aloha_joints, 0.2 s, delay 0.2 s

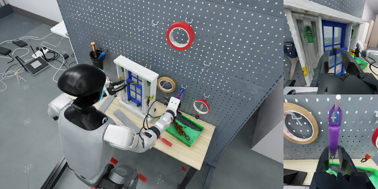R joints -42 -12 -15 36 6 -4 9, 437 -204 169, 99 3 -15, 3 -100 -2, 19. L joints -19 40 -24 -13 -35 -17 -3, 320 68 277, 80 -57 19, -58 -81 0, 28. Camera -223 -360 1014, 55 32 -77, 51 -86 0
[-0.336, 0.703, -0.424, -0.227, -0.614, -0.289, -0.055, 0.35, -0.731, -0.217, -0.257, 0.636, 0.113, -0.067, 0.153, 0.24]

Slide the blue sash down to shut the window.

[-0.354, 0.689, -0.434, -0.190, -0.607, -0.297, -0.069, 0.36, -0.731, -0.217, -0.257, 0.636, 0.112, -0.067, 0.152, 0.42]
